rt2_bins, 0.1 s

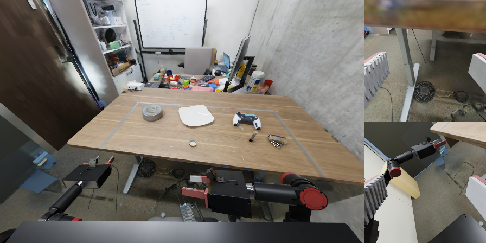R 257 -24 115, 20 94 -29, 73 -33 -59, 70. L 441 409 -40, 94 0 -35, 0 -100 -1, 70. Base. Camera 104 0 514, 75 1 -66, 1 -100 -1

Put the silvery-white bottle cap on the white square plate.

0 128 128 128 128 128 128 0 128 128 128 128 128 128 0 131 131 130
